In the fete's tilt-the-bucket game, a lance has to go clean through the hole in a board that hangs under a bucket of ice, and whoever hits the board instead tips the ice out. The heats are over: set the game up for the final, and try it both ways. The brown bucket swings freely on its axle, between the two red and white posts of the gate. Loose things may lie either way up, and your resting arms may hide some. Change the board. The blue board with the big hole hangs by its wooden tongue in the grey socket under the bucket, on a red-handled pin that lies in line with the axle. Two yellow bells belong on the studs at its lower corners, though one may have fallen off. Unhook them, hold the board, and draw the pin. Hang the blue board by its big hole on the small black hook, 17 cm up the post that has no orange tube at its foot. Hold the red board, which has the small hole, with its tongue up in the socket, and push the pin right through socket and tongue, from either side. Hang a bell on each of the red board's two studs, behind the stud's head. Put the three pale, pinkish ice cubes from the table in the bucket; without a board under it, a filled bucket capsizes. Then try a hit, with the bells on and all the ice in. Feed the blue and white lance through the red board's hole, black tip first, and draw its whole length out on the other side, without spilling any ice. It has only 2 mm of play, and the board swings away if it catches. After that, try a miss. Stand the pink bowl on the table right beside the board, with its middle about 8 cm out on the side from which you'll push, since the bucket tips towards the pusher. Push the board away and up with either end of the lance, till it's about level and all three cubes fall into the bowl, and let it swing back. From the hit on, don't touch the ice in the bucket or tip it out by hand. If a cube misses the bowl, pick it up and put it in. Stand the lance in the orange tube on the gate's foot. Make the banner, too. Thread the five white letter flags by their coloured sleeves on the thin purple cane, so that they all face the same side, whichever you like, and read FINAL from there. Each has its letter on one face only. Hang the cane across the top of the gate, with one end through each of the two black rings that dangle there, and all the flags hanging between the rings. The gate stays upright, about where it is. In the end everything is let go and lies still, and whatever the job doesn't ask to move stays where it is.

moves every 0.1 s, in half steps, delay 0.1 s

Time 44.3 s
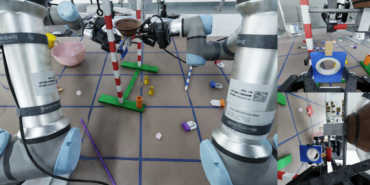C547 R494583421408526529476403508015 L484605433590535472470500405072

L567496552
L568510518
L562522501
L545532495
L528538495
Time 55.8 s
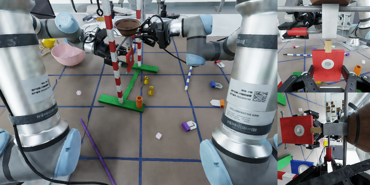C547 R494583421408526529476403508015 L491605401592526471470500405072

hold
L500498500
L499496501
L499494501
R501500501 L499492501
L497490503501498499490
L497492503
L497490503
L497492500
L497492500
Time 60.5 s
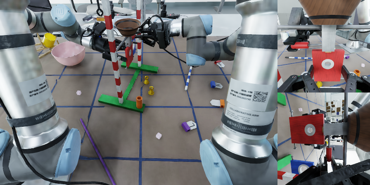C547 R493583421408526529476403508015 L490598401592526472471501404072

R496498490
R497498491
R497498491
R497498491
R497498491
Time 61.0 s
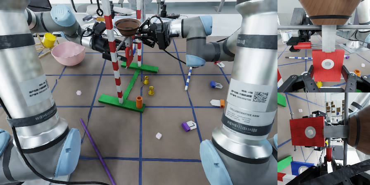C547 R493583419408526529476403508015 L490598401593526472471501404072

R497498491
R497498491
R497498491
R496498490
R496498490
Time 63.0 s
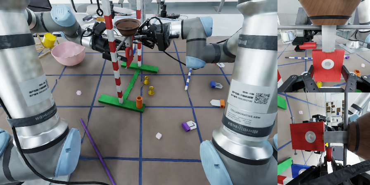C547 R492582417408526529476403508015 L490598401592526472471501404072

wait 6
R503502509
R505502517
R507502524
R508502528
R507502521
R504500516
R503500509
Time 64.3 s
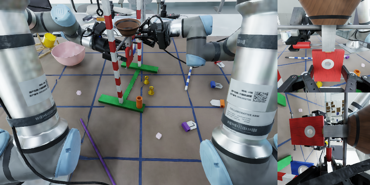C547 R493583420408525529476403508015 L490598401592526472471501404072

R501500504
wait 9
R499500499
R499500496
R497500494
R499500493
R497500491
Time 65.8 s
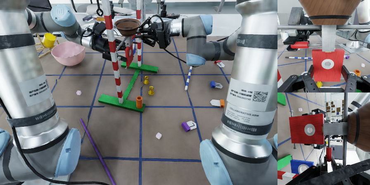C547 R494583421408526529476403508015 L490598401593526472471501404072

R496500490
R496500490
R496500490
R496500490
R496500490
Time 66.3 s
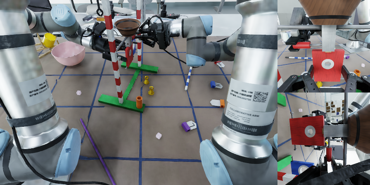C547 R493583420408526529476403508015 L490598401593526472471500404072

R496500490
R496500490
R496500490
R496498487
R500500500
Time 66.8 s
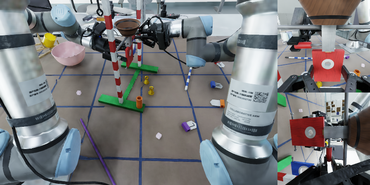C547 R493583419408526529476403508015 L490598401592526472471500404072

R500500500
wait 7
R501500504
R504500510
R505500514
R505500517
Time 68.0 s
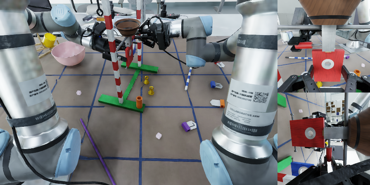C547 R493583419408526529476403508015 L490598401593526472471501404072

R504500513
R503500509
R501500504
hold
hold
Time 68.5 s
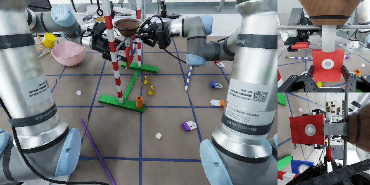C547 R494583421408526529476403508015 L490598401593526472471500404072

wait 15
R499500496
R499500496
R499500493
R497500491
R496500490
R496500490
R496500490
R497500491
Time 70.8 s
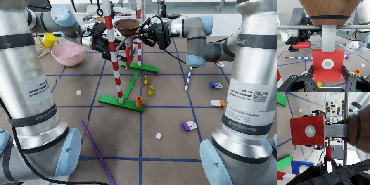C547 R493583420408525529476403508015 L490598401593526472471500404072

R497500491
R497500491
R496500490
R496500490
R500500500
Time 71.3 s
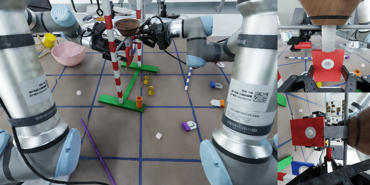C547 R493583419408526529476403508015 L490598401593526472471500404072

R500500500
hold
hold
hold
hold
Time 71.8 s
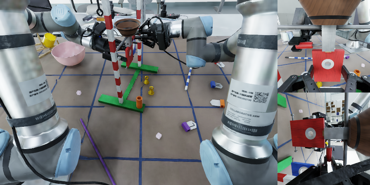C547 R493583419408526529476403508015 L490598401593526472471501404072

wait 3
R503500506
R504500510
R505500514
R504500516
R503500511
R501502507
R501502504
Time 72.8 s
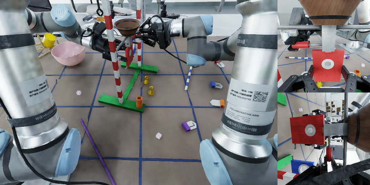C547 R494583421408526529476403508015 L490598401593526472471501404072

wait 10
R497498497
R499498496
R497498494
R496500493
R496500490
R496500490
R495500489
R496500490
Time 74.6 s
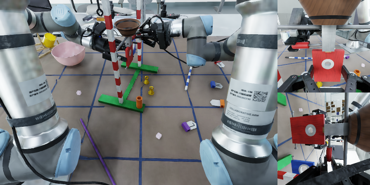C547 R494583420408525529476403508015 L490598401593526472471500404072

R496498490
R496498490
R496498490
R496500490
R496500490
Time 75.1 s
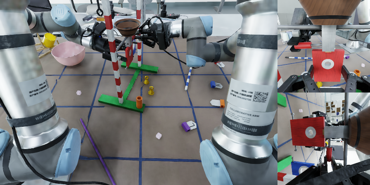C547 R493583419408526529476403508015 L490598401593526472471500404072

R497500489
R497500489
R497500489
R500500500
R500500500
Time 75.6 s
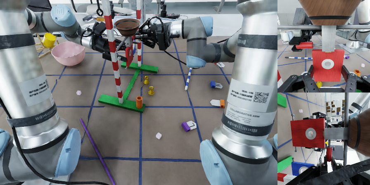C547 R493583418408526529476403508015 L490598401593526472471500404072

R500498503
hold
hold
hold
hold
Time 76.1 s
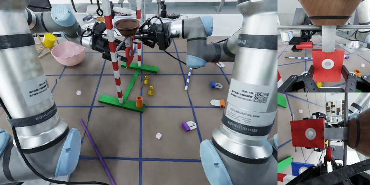C547 R493583418408526529476403508015 L490598401593526472471500404072

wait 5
R501500504
R503500509
R504500513
R505502517
R504502513
R503502509
R501502504
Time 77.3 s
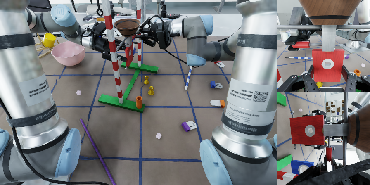C547 R494583420408526529476403508015 L490598401592526472471501404072

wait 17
R499500496
R497500494
R497500491
R497500491
R496498490
R496498490
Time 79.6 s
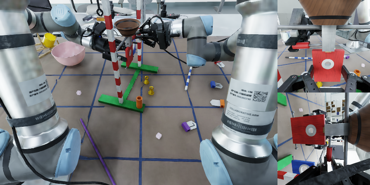C547 R494583420408526529476403508015 L490598401593526472471500404072

R497496491
R497496491
R497498491
R496498490
R496498490
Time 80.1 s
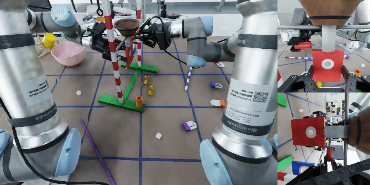C547 R494583419408526529476403508015 L490598401593526472471500404072

R496498490
R500500500
hold
hold
R500498503
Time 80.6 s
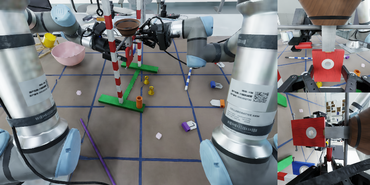C547 R494583419408526529475403508015 L490598401593526472471500404072

R500498503
R500498503
R500498503
R500498503
hold
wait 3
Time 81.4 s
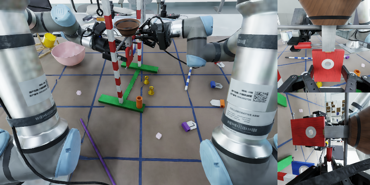C547 R494583419408526529476403508015 L490598401592526472471501404072

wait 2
R500498500 L500498500
R500496500499502499490
R499496501
R499496501
R499496499
R499496499
R499496499
hold
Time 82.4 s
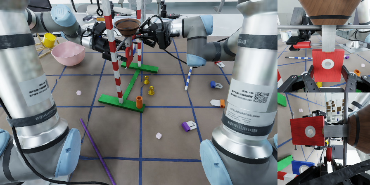C547 R494582420408526529475404509014 L490598401593526472471500404072

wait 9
R500502497
R499502496
R500502494
R499502493
R499500493
R499500493
R499500493
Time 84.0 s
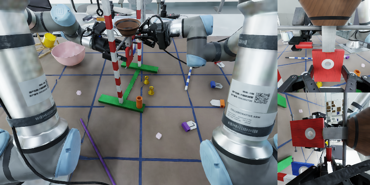C547 R493582418408526529475404509014 L490598401593526472471501404072

R499500493
R499502493
R499502493
R497502494
R497500494
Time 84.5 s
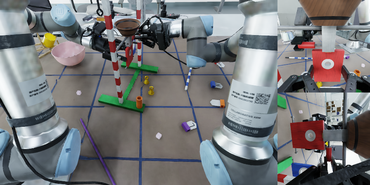C547 R493582417408526529475404509014 L490598401593526472471501404072

R497500494
R499500493
R499500493
R499500493
R499500493
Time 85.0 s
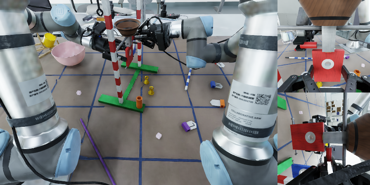C547 R493582416408526529475404509014 L490598401593526472471501404072

R499502493
R497502494
R497502494
R497500494
R499500493
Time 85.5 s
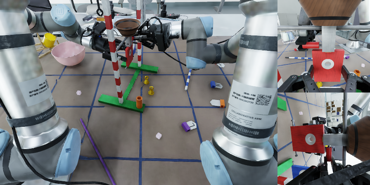C547 R492582415408526529475404509014 L490598401593526472471501404072

R499500493
R499500493
R499500493
R499502496
hold
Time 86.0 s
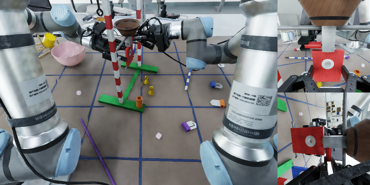C547 R492582414408526529475404509014 L490598401593526472471501404072

hold
hold
hold
R500500500500500500514 L500500500500500500516
R500500500500500500512 L500500500500500500516
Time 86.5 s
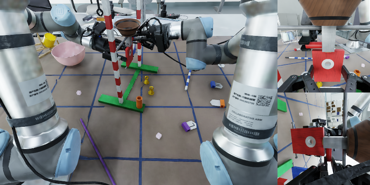C547 R492582413408526529475404509014 L490598401593526472471501404072

R500500500500500500512 L500500500500500500516
R500500500500500500512 L500500500500500500516
R500500500500500500506 L500500500500500500516
hold
hold
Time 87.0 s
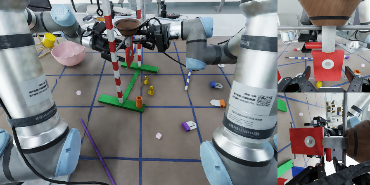C547 R492582413408526529475404508026 L490598401593526472471501404088

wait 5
R520496495 L486496505
R537490489 L472492508
R570496471491504503520 L449486516
R598502455480510505520 L432480522
R601544435450522512520 L432480522
R598582417422534517519 L437482519
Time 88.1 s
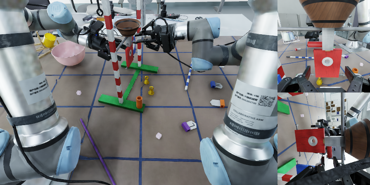C547 R500583410408527530477404514041 L484596403593526472471500404088

R589620408398544524505 L457488513
R584646402382552528500 L472492508
R581656402374554530500 L484496504
R579658401369554535500 L491498503
R571662409368550533500 L496500501
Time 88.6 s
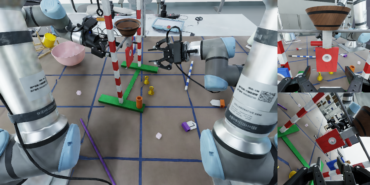C547 R514602396412534535498426567046 L479595404593526472471500404088

R562666418369548535500
R548656431381540529500
R536644440392534527500
R526614452416526520500
R518588461435520516500
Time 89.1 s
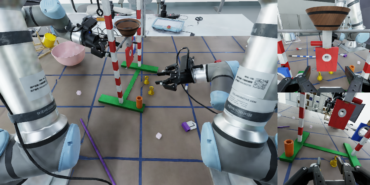C547 R521625385414541530524481595046 L479595404593526472471500404088

R512558475457514511500
R507534485474508505500
R504518493486504503500
R503510497493502501500
R501504499
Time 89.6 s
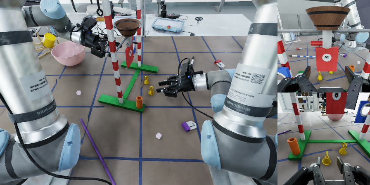C547 R523632382414542527530499595046 L479595404592526472471500404088

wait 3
R494508503
R487516504500502500500
R476528507500504500500
R464538509
R457542511500506500500
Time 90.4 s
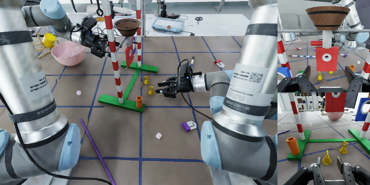C547 R521634382414542528531500595046 L479595404592526472471500404088

R456544512
R460538511
R464534509
R476524507
R484516504
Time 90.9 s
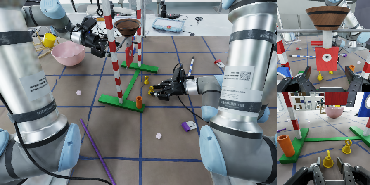C547 R515640384414542530533500594046 L479595404592526472471501404088

R491508503500500500460
R496504501500500500460
R497502500500500500460
hold
R497500500500500500469
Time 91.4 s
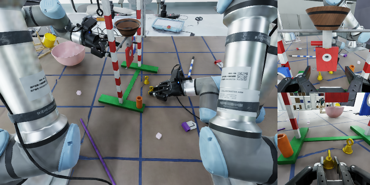C547 R514641384414542530533500594030 L479595404593526472471501404088

R499500501500500500470
R499500501501500499470
hold
hold
hold
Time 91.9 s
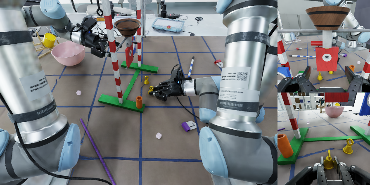C547 R514641384415542530533500594030 L479595404593526472471501404088

hold
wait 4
R500482500
R499462499
R482430498501500507490
R462402498503500511490
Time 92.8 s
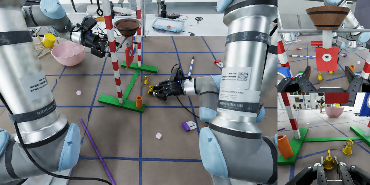C547 R514639384415543530533500594030 L479595404593526472471501404088

R427380496505498520490
R397364497507496524490
R377364499509496530490
R367366501512494533490
R368402508509494527490
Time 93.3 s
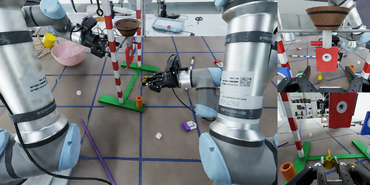C547 R501621385410532531533500595030 L479595404593526472471501404088

R371440513507494521490
R394470514504496513490
R415490516503498509490
R442498512
R466502508
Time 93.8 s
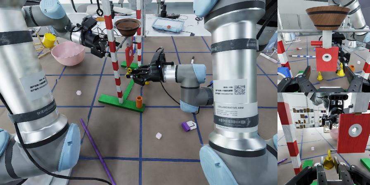C547 R485613387407523530531500595030 L479595404593526472471501404088

R482502504
R491502503
R496500501
hold
hold
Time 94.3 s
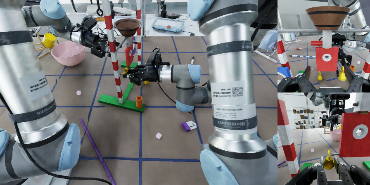C547 R482614388407522530531500595030 L479595404593526472471501404088

hold
R500500500
R501502501
R501502504500500503490
R503502506
R503502506499500504490
R504502507
R504500507
R503500509
R503500509
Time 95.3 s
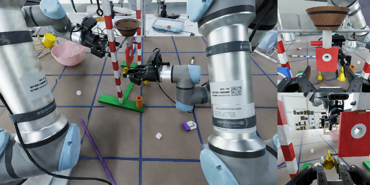C547 R482614388407521530530501595030 L479595404593526472471501404088

R504500510
R504502510
R506502509
R506502509
R504500507
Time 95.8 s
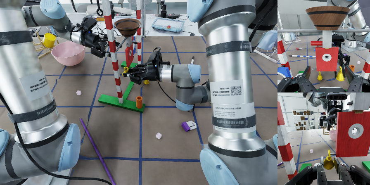C547 R483614390407521530530501595030 L479595404593526472471501404088

R503500509
R503500509
R504500510
R504500510
R504500510
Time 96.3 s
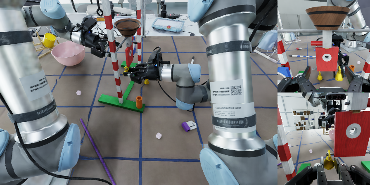C547 R483614391407521530530501595030 L479595404593526472471501404088

R504500507
R503500506
R503500503
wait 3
R501502501
R503504503
R503504503500500500516
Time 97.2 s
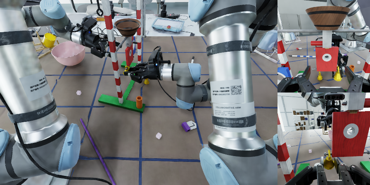C547 R484614392407521530530501595030 L479595404593526472471501404088

R500504503500500500516
R500502503500500500517
R500502500500500500517
R500502500500500500512
hold
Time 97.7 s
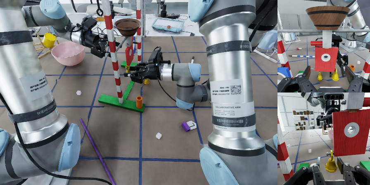C547 R484614392407521530530501595047 L479595404593526472471501404088

hold
hold
hold
hold
hold
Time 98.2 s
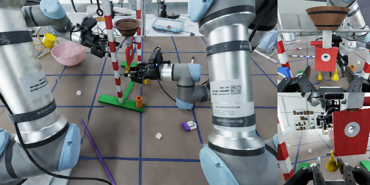C547 R484615392407521530530501595047 L479595404593526472471501404088

hold
R520496495
R538490488
R572486486501498496500
R596480485502496493500
R596492496500490483500
R588504507498486477500
R572520520496478473500
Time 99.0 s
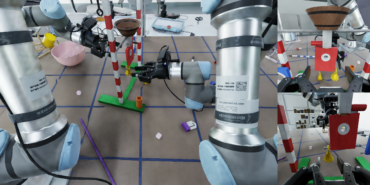C547 R495613391407525527528499596047 L479595404593526472471500404088

R560532528495472472500
R569540539493470473500
R583546548493468473500
R602554554493462476500
R618560558496456479500
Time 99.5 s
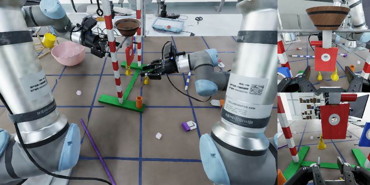C547 R505619397409538515516499599047 L479595404593526472471500404088

R604568553497448486500
R586576548499442493500
R560570536499444499500
R536562526499448504500
R520544514499460504500
